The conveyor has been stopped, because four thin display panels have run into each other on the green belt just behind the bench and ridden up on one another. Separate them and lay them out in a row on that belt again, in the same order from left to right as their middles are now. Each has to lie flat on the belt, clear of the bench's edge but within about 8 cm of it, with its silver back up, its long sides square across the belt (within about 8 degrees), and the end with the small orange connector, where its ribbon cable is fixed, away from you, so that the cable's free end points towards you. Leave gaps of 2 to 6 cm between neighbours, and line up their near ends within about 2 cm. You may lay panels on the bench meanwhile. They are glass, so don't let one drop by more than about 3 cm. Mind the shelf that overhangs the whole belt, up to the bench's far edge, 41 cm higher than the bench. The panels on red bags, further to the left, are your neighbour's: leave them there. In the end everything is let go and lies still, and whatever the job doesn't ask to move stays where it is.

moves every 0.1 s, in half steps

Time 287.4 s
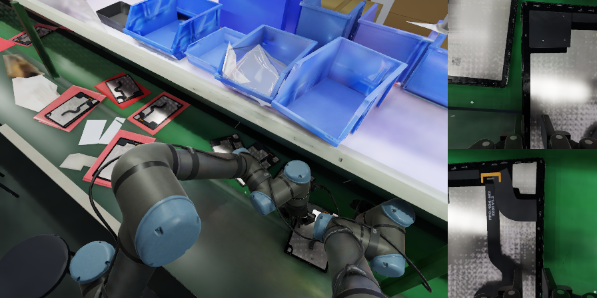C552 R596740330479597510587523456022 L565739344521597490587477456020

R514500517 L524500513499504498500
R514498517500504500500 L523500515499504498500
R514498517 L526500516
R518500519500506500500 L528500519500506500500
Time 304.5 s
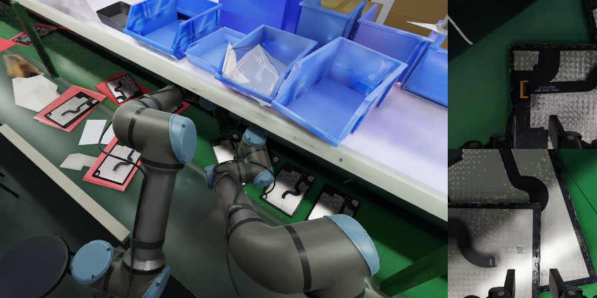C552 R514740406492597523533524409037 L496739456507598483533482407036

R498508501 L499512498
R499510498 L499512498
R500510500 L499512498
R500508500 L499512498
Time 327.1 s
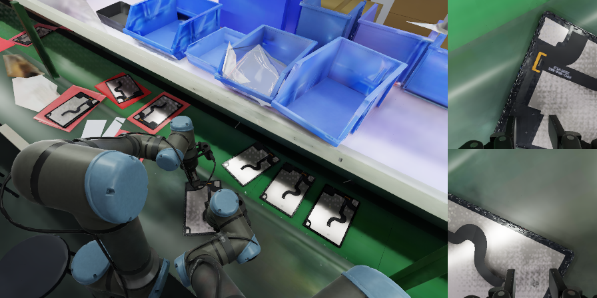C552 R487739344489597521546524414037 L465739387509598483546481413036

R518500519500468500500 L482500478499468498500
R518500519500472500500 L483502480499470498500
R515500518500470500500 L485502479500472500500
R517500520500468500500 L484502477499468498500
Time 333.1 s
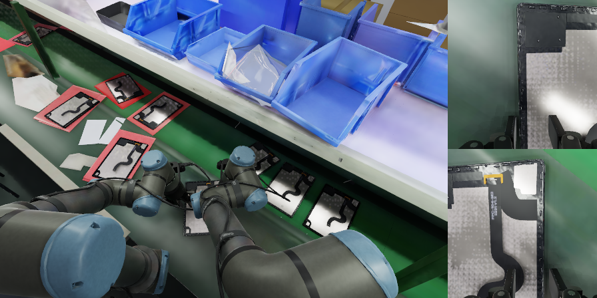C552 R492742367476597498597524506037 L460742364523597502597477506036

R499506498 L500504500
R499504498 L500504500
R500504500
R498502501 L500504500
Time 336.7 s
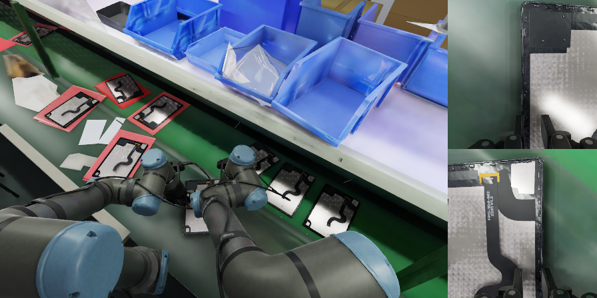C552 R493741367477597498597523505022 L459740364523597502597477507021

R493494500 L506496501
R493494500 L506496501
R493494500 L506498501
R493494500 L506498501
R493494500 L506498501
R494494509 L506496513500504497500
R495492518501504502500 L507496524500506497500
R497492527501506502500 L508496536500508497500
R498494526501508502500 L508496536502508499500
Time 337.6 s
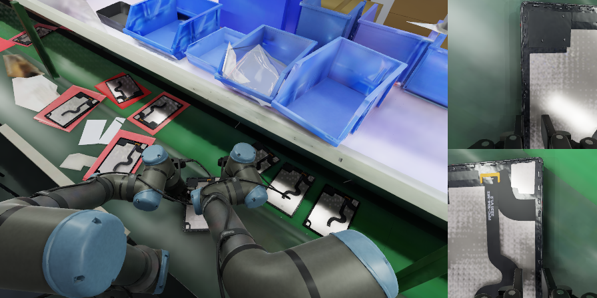C552 R493740370477597499597523503022 L460740368523597501597477503021

R498496526501506502500 L508496536502508499500
R498496526498506501500 L509496533502508499500
R498496526498506501500 L509496533499506498500
R498496526498506501500 L509496533499508498500
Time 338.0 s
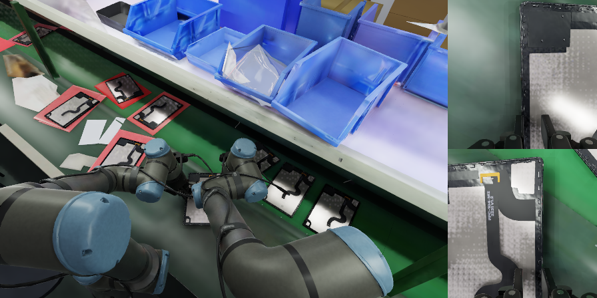C552 R494740374477597499597523499022 L460740374523597500597477500021

R497496524501506502500 L509498533499508498500
R498498526501506502500 L509498533502508499500
R498498526501508502500 L509498533502506499500
R500498527500508500500 L509498533502506499500
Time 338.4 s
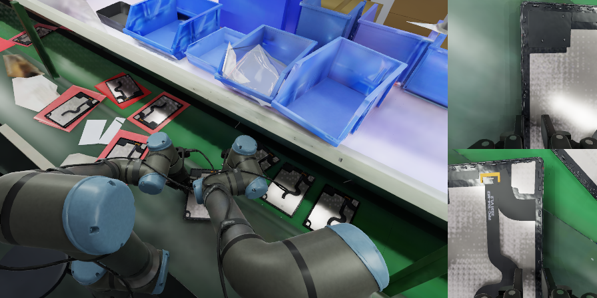C552 R494740379477597501597523494022 L461739380523597499597477495021

R498496526500508500500 L509498533500508500500
R498496526 L509498533499508498500
R498498526501506502500 L509498533499508498500
R498498526501506502500 L509498533500508497500
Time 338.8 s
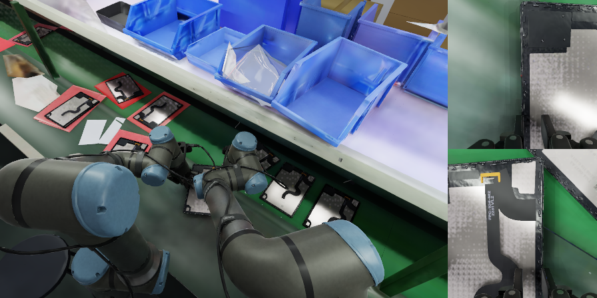C552 R495740383477597502597523491022 L461739385523597498597477491021

R498498526501508502500 L509498533502508499500
R498496526500506500500 L509498533502508499500
R498498526500506500500 L510498532500506500500
R498498526500506500500 L510498532499508498500
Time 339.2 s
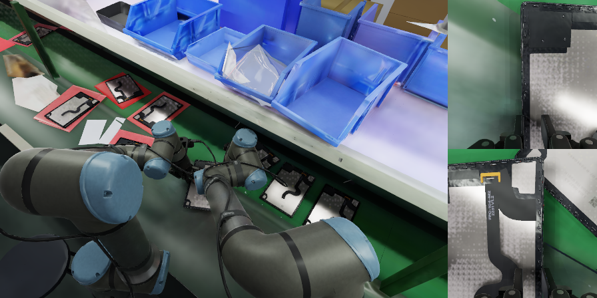C552 R495740387477597503596523487022 L462739392523597497596477487021

R498498526500508503500 L510498532499508498500
R498498526500508503500 L509498530500508497500
R498496526501506502500 L507498531502506499500
R498498526500506500500 L509500530500508500500
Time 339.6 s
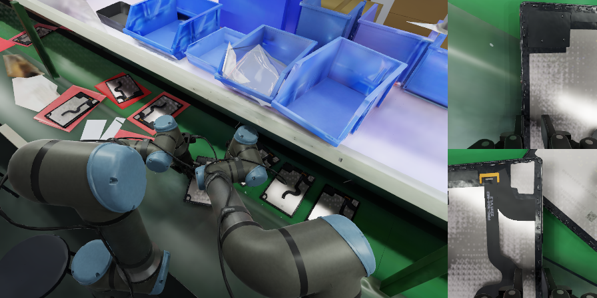C552 R496740392477597504595524482022 L463739398523597496596477482021

R498496526500506500500 L509500533500508500500
R500498527500508500500 L510500532499508498500
R498496526501506502500 L510498532499506498500
R500498527500506500500 L510498532499506498500
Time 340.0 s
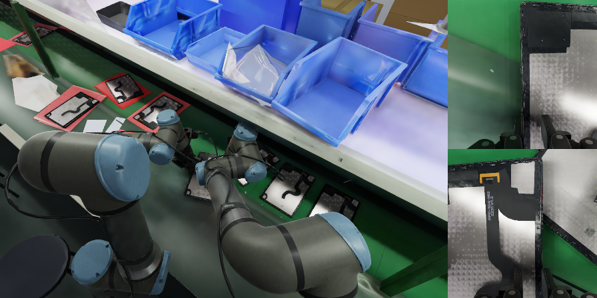C552 R496740396477597505595523478022 L464739403523597495595477478021

R498498526500506500500 L509498530500508500500
R498498526500508500500 L509500530502508499500
R498498526501506502500 L509500530500508500500
R498498526501506502500 L510500532499508498500
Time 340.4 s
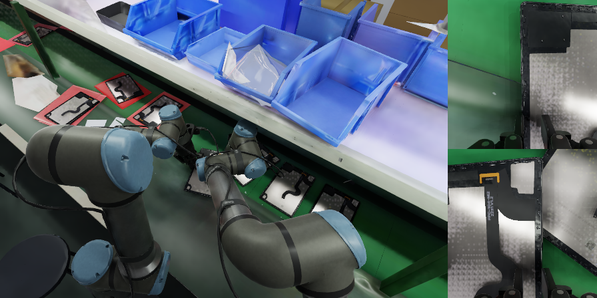C552 R497740401477597506594523474021 L464739410522597494594477474021

R498498526501506502500 L510498532499508498500
R498498526500508500500 L510498532499508498500
R500496527500506500500 L512498531500508500500
R500496527500506500500 L512500531500508500500
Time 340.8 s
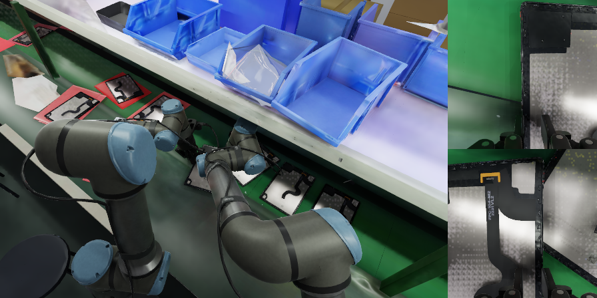C552 R497740406478597507592523470021 L465739416522597493592477470021

R500498524500506500500 L511500529502508499500
R498498526501508502500 L509500530499506498500
R498498526501508502500 L509498530499508498500
R500496527501506502500 L510500532499508498500
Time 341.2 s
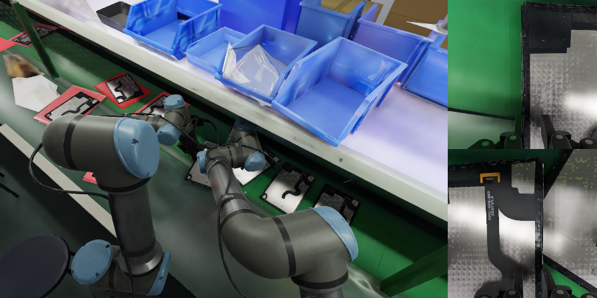C552 R498740410478597508591524466021 L466739421522597492591477466021

R500496527500506500500 L509500530500508500500
R500498527500506500500 L511500529500506500500
R500498527500508500500 L511498529500508500500
R500498527500508500500 L512500531499508498500
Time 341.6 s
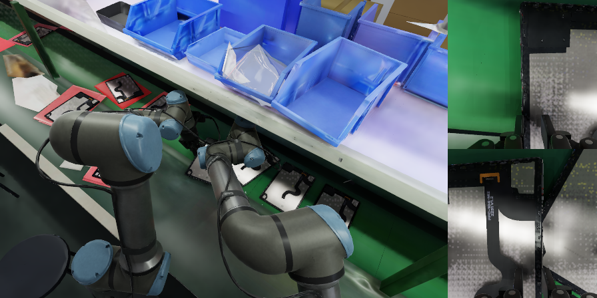C552 R498740415478597509589523461021 L467739428521597491589477462021

R498496526500508500500 L512500531499508498500
R498498526500506500500 L511500529499508498500
R500498527501506502500 L511500529500508500500
R500498527501506502500 L511500529500508500500
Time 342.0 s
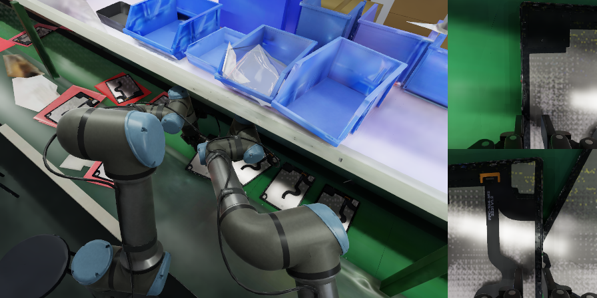C552 R498740420479597510587523458021 L468739434521597490588477458021

R501498526501506502500 L511500529500508500500
R498496526500506500500 L511500529499508498500
R500498527500508500500 L511500529499508498500
R500498527500508500500 L511500529499506498500
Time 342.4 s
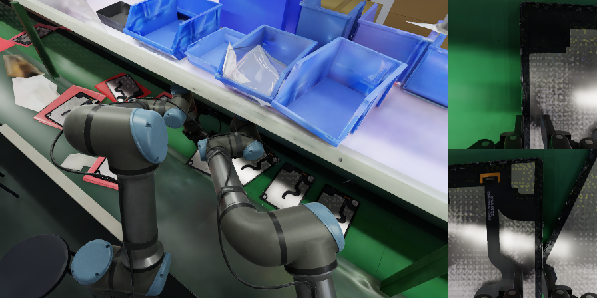C552 R498740424479597511585523454021 L469739440521597489586477454021

R500498527500508500500 L511500529500508500500
R501496526500506500500 L514500530500508500500
R501498526500506500500 L512502531500508500500
R501498526501506502500 L512502528499508498500
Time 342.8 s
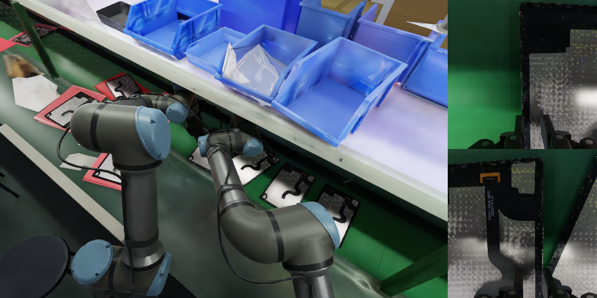C552 R499740429480597511583523450021 L470739446520597488584477450021

R500498527500508500500 L511500529499508498500
R500498527500508500500 L511500529499508498500
R500498527500506500500 L511500529500506500500
R500498524503506500500 L511500526500506500500
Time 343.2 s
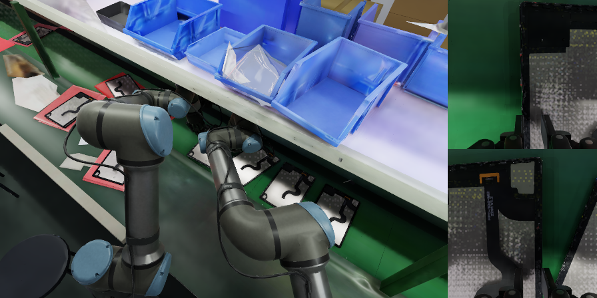C552 R499740433480597512581523446021 L471739451520597488581477447021

R501498522 L512500524500506500500
R499498520500506500500 L509502520499506498500
R498498518 L510502517500506500500
R500498517500506500500 L509500516
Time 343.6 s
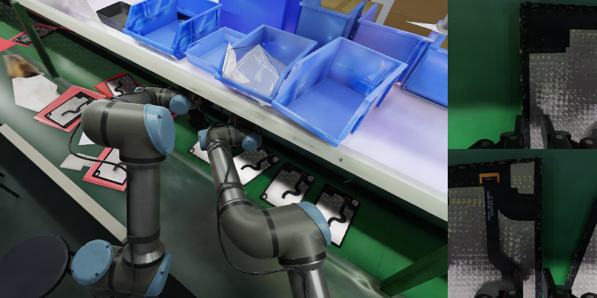C552 R499740436480597513579523444021 L471739455520597487580477444020

R499498516 L509500513498504501500
R499498513 L509500509
R500502507 L508506504
R500506503 L506510498
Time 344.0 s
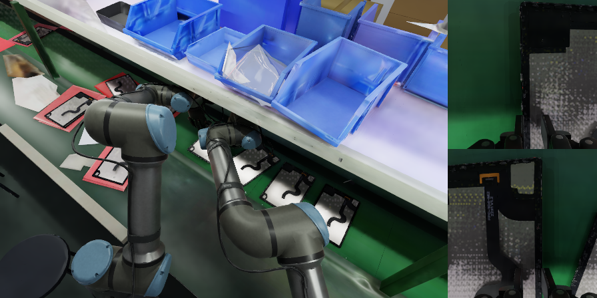C552 R499741438481597513579523443021 L472740458519597487579477443020

R498510501 L508514497
R498510501 L505512497
R498510501 L505512497
R498508501 L505510497
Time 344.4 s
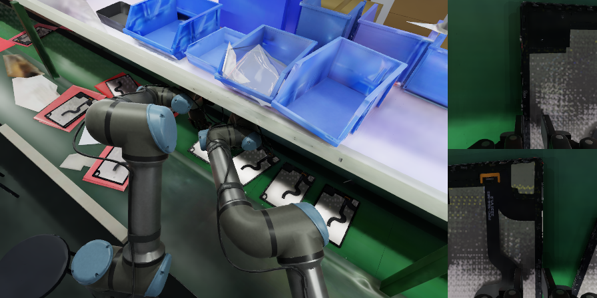C552 R499742438481597513579523443021 L472741458519597487579477443020

R498508501 L505510497
R498506501 L505510497
R498506501 L505508497
R498506501 L505508497
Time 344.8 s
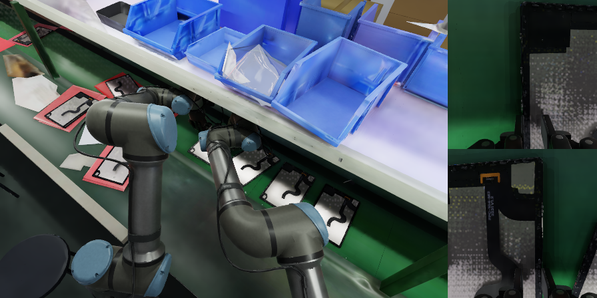C552 R499744438481597513579523443021 L472743458519597487579477443020

R498506501 L505508497
R498506501 L507508495
R498504501 L505508497
R498504501 L505506497
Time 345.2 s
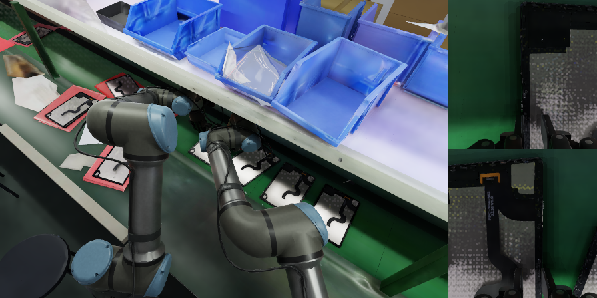C552 R499745438481597513579523443021 L472744458519597487579477443020

L505506497
R498504501 L507506495
R498504501 L507506495
R498506501 L505506497
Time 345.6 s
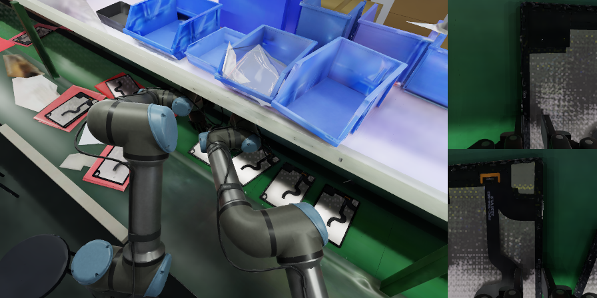C552 R499745438481597513579523443021 L472745458519597487579477443020

R498504501 L505506497
R498504501 L507508495
L507506495
L507504495
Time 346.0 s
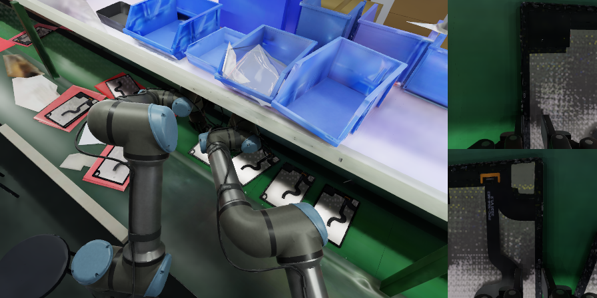C552 R499746438481597513579523443021 L472745458519597487579477443020

L505502497
L505502497
L505502497
L505502497
L505502497
L505502497
R498500501500500500515 L505500497499502498516
R498500501500500500515 L505500497499502498516
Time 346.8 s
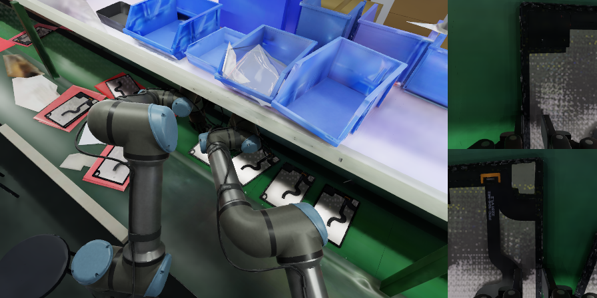C552 R499746438481597513579523443022 L472745458519597487579477443021

R498498501500500500514 L505500497499502498515
hold
R502484499 L502486499
R502470499 L500470500
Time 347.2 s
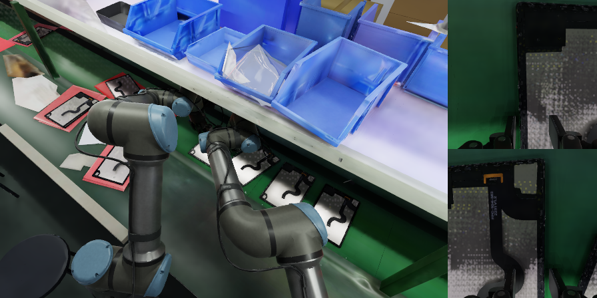C552 R499745438481597513579523443036 L472745457519597486578476443036

R502472499 L501472502
R501480502 L501482504
R500492500 L501496502
R500492500
R500494500
R501494502
R501494502
R501494502
R500496500
R500496500
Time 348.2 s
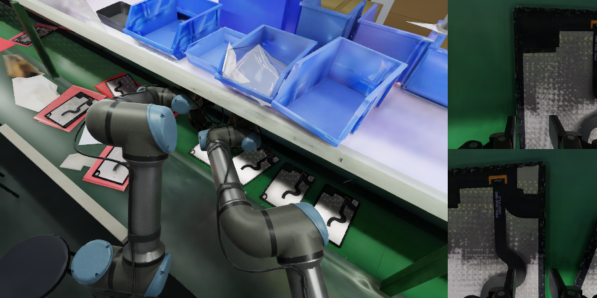C552 R499743438481597513579523443036 L472742457519597486578476443036

hold
hold
R500496500
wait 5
R510500493500502500500 L511500495
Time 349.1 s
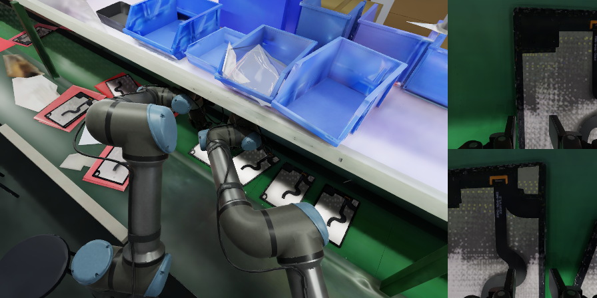C552 R499742438481597513579523443036 L473742457519597486578476443036

R520500486 L522500489500502500500
R529498482500504500500 L528502485500504500500
R532498483500506500500 L528502485
R530498484500506500500 L528502485500504500500
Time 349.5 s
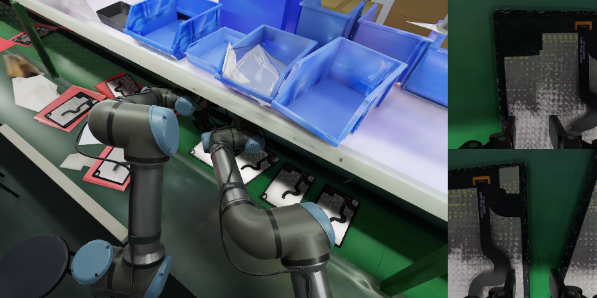C552 R503742435481597513577523441036 L477742455519597486577476441036

R530498484 L530502486500504500500
R528498485503504500500 L527502486
R527500483 L527502486500504500500
R527500483500506500500 L528502485500504500500
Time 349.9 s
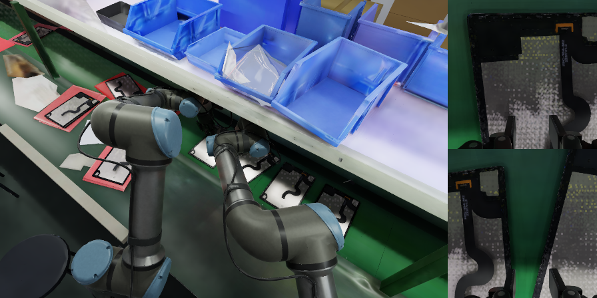C552 R507742432481597515576524439036 L482742453519597485576476439036

R529500482 L531500485500506500500
R530498484500506500500 L528500485
R529500482 L528500485500504500500
R528498485502504499500 L528500485
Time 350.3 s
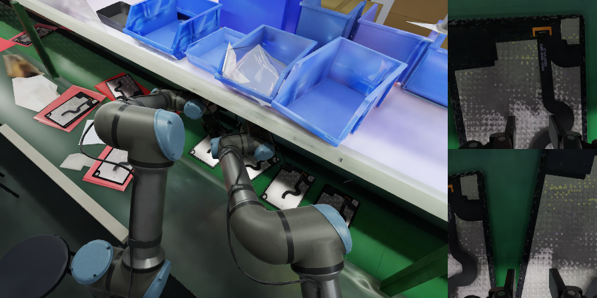C552 R512742429482597515574524437036 L487742450518597485574476437036

R527500483500504500500 L530500486500504500500
R528500485 L527500486500504500500
R527500483501506502500 L527500486500506500500
R527500483 L528502485
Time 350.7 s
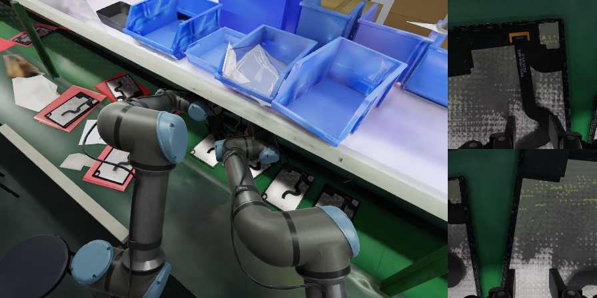C552 R517742426482597515573523435036 L492742447518597485572476435036

R527500483500506500500 L528502485500504500500
R530500484 L530502486500504500500
R529498482500504500500 L530502486
R527498483500504500500 L530502486500504500500
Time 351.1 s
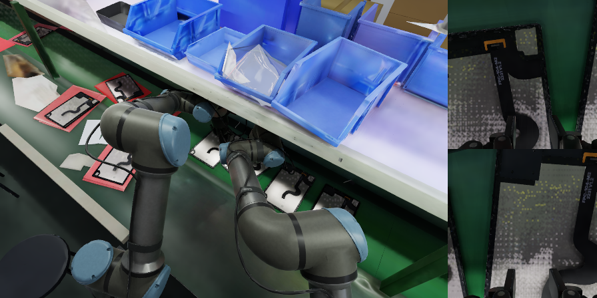C552 R522742422483597515571523433036 L498742444517597484571477433036

R526500484500506500500 L527504486
R528500485 L527504486498504501500
R530500484502504499500 L528504485498504501500
R530498484503504500500 L530504484498506501500
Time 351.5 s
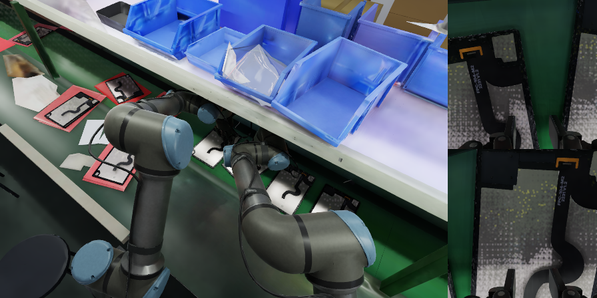C552 R526742419483597516569523431036 L503742442517597484569477431036

R527500483 L528504485
R529500482500506500500 L528504485500504500500
R526500484 L527506486
R526500484 L525506487500504500500
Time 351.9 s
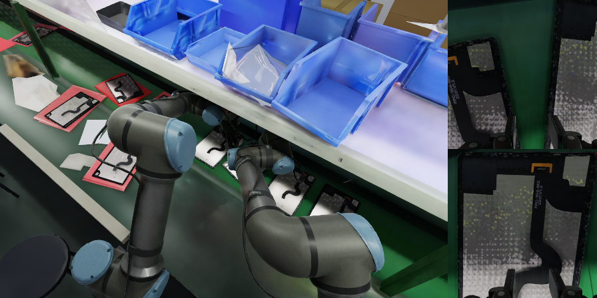C552 R531742415484597517567523429036 L508742439516597484567477430036

R524500485501504502500 L522506487
R522500487 L522504489500504500500
R519500489 L519504489
R516500491500502500500 L517504493500504500500
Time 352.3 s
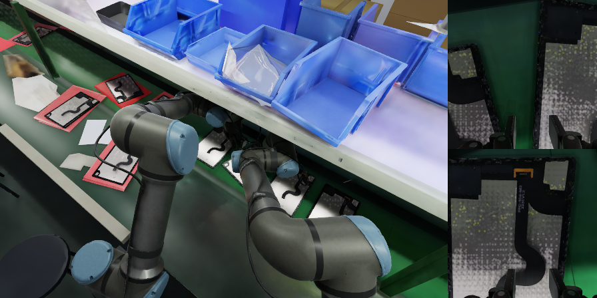C552 R534742413484597517566524428036 L512742437516597484566477428036

R516500491 L514504492
R514498492 L514504492
R515500494500502500500 L511506492
R513500494 L513506494497502500500
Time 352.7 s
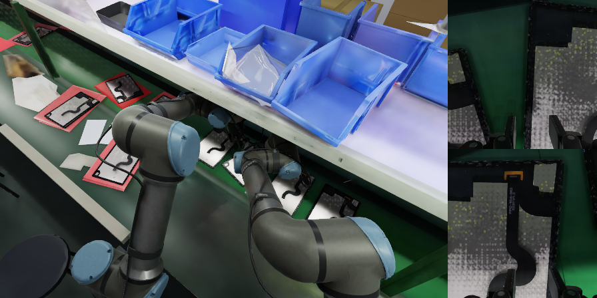C552 R536742411484597517565524428036 L515742436516597483565477428036

R513500494 L511504495
R511500495500502500500 L511504495
R510500498 L508504494
R509500496 L508504497
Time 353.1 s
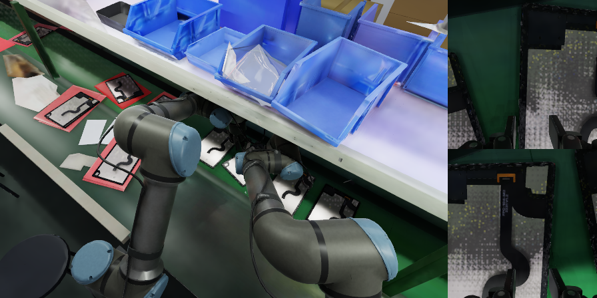C552 R538742410484597517564523427036 L516742435516597483564476427036

R509500496 L506504498500502500500
R508500497502502499500 L506504498
R509500499 L505504497
R508500497 L505504497
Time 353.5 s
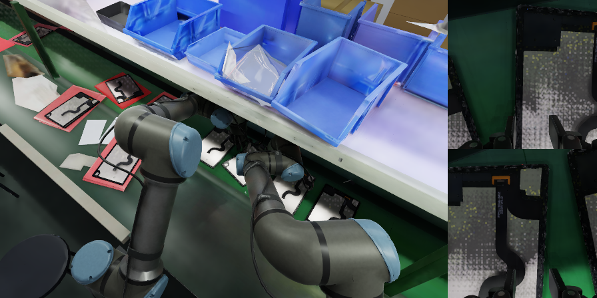C552 R539742410485597518564523427036 L517742434516597483564476427036

R504500499 L503506498
R503504500 L502508499
R503506500 L500508500
R503506500 L500508500
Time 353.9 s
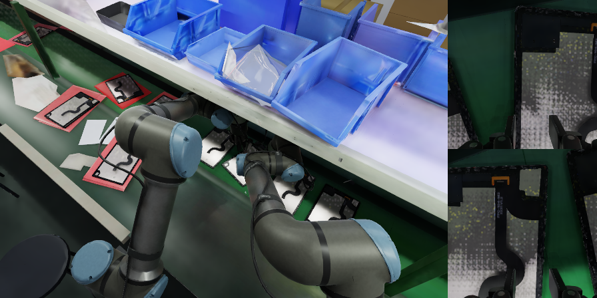C552 R539742409484597518564524427036 L518742434516597483564476426036

R503510500 L499510498
R503510500 L499510498
R503512500 L499510498
R503510500 L500508500
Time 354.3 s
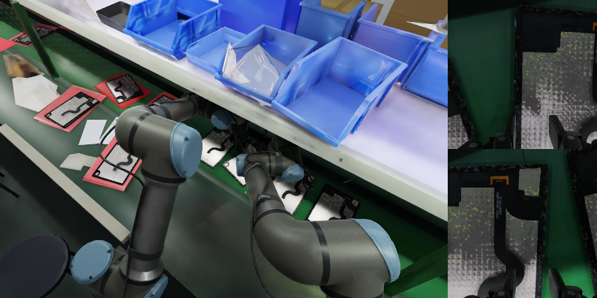C552 R539743410484597518564524427036 L518742434516597483564476426036

R503510500 L500508500
R503508500 L500508500
R503506500 L499506498
R503506500 L500506500
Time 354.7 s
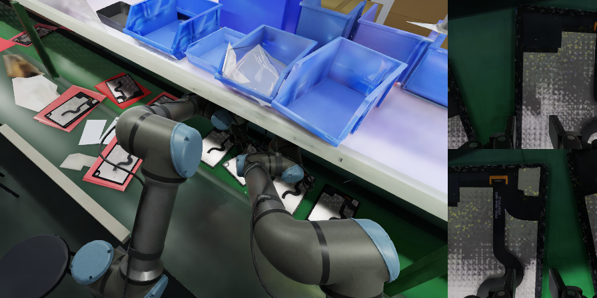C552 R539744409485597518564524427036 L518743434516597483564476426036

R503506500 L499504498
R503504500
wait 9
R496500501500502500500 L498502504500504500500
R494500502500504500500 L497500507
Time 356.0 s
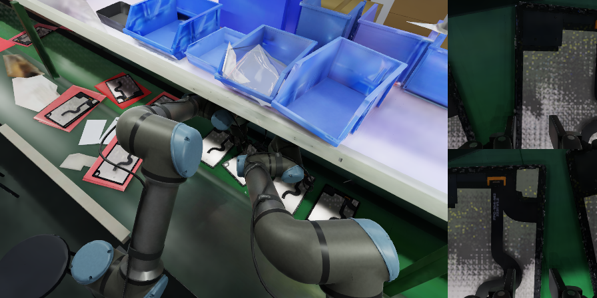C552 R540744410485597518563524426036 L518744434516597482563476426036

R491500501498506501500 L498500511500508500500
R491500501 L500498510
R493502500 L499502506
R494504499 L500502503
